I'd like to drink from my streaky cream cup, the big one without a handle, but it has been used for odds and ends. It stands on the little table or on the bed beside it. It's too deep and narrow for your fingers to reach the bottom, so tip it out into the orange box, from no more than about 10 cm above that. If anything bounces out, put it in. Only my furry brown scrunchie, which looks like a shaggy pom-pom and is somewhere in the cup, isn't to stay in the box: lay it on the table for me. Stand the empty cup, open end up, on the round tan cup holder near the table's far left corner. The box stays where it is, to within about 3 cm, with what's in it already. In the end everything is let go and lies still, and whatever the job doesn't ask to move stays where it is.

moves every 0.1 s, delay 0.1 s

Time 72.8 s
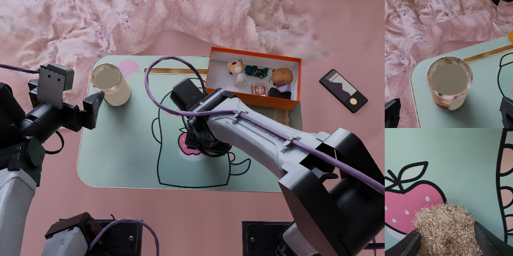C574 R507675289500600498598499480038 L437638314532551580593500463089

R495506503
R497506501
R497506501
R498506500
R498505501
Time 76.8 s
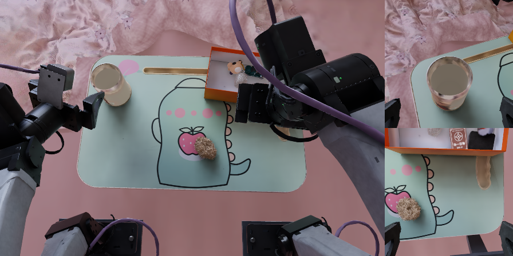C574 R541624297504595530599500489089 L437638314532551580593500463089

R558452507514486498500
R556453508514487499500
R546461508512491500500
R536469506510493500500
R514483505506492501500
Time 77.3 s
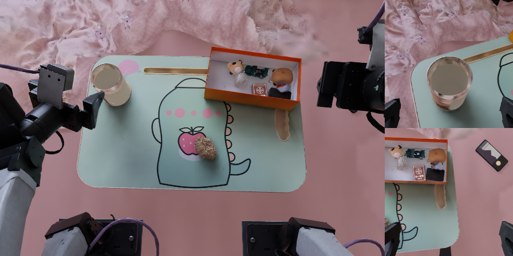C574 R567608300507589544599498488089 L437638314532551580593500463089

R500493504503492502500
R492497502502493502500
R493496502502495502500
R494496502503496502500
R494496502503496502500
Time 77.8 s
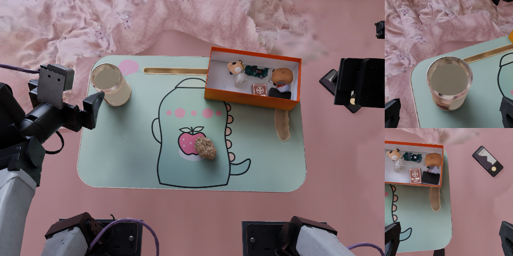C574 R570606301506589546600497492089 L437638314532551580593500463089

R495496502503497502500
R497496501503499501500
R499496501
R500497501
R500497501
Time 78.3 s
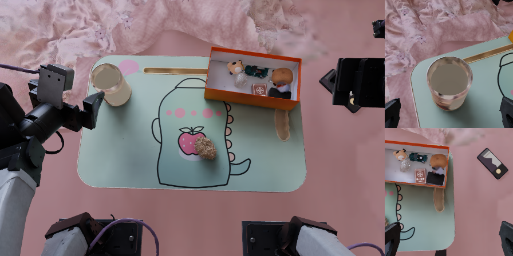C574 R568605301503588547600499495089 L437638314532551580593500463089

hold
hold
hold
hold
hold
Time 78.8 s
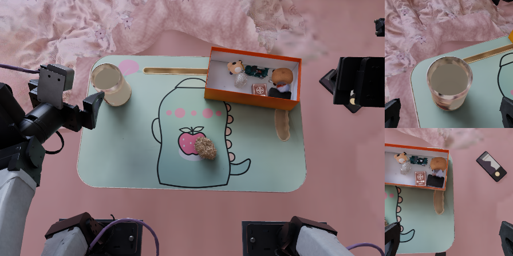C574 R568604301503587549600499495089 L437638314532551580593500463089

hold
R500502499
R501502499
R501502499
hold
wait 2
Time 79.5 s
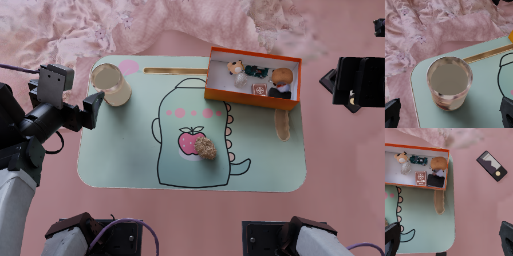C574 R568605301503587548600499495089 L437638314532551580593500463089

hold
hold
hold
hold
hold
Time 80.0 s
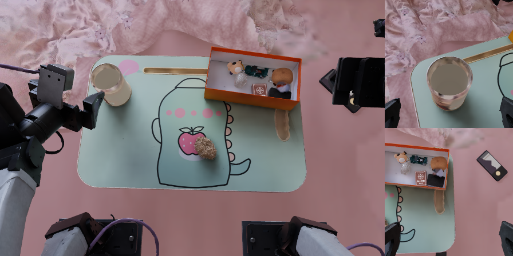C574 R568605301503587548600499495089 L437638314532551580593500463089

done
